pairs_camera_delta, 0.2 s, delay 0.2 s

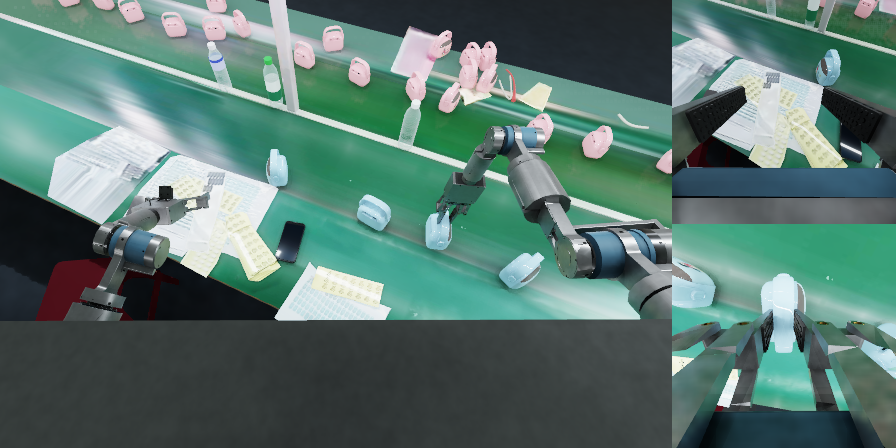R 339 -13 1001, 1 47 88, 99 11 -7, 23. L -409 -80 904, -2 -30 95, 100 -2 2, 93. Base. Camera 1015, 0 -48 -88

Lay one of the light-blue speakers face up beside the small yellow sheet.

R: position x=-45 y=+16 z=-18 rotation rx=-0.1 ry=-15.2 rz=-31.2 grip=-23 | L: position x=+0 y=+0 z=+0 rotation rx=-0.1 ry=+0.0 rz=+0.0 | base forward=+0 left=+0 turn_left=+0.0
